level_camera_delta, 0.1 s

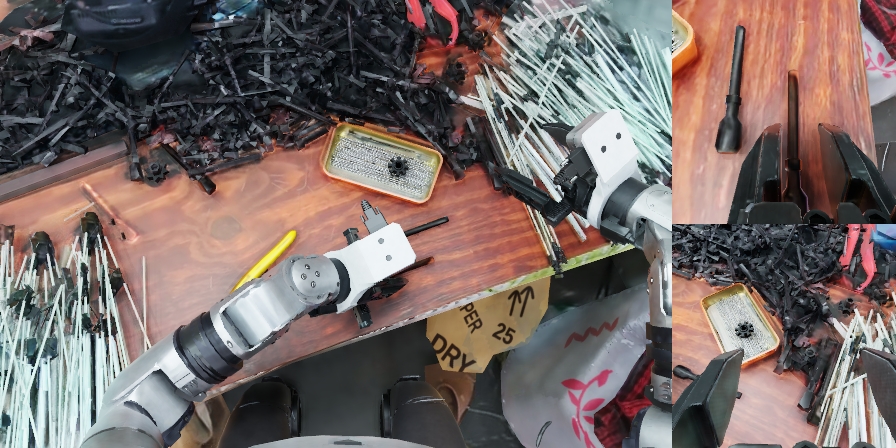R 202 600 268, -58 47 66, 75 1 66, 69. L 72 716 165, 68 69 24, 35 -3 -94, 20. Camera 738, 0 95 30, 100 0 0

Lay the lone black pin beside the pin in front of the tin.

R500500500500500500501 L495462498502500493540
